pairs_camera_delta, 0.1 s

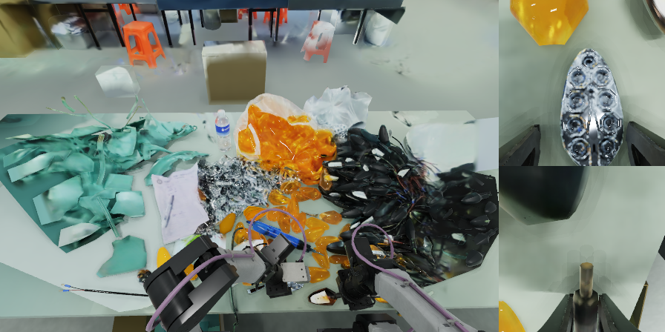R 292 395 732, -3 63 78, 14 77 -62, 15. L 115 372 762, 46 58 68, 5 74 -67, 56. Camera 827, 0 -67 -74

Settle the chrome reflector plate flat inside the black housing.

R: position x=+0 y=+0 z=+0 grip=-4 | L: position x=+0 y=+6 z=+0 rotation rx=-0.4 ry=-0.2 rz=+0.4 grip=-9
